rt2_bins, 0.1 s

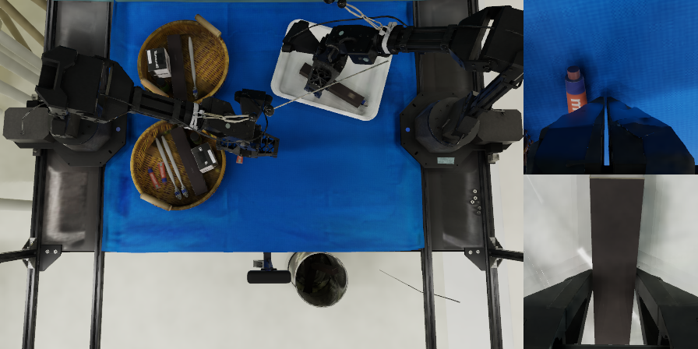R 134 -161 30, -2 -3 -100, 84 -54 0, 26. L -56 42 12, 0 -2 -100, -15 -99 2, 0. Camera -235 11 958, 12 -1 -99, 0 -100 1

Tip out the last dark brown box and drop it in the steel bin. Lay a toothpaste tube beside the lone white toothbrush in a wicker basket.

0 128 128 137 128 128 127 255 128 128 128 128 128 128 255
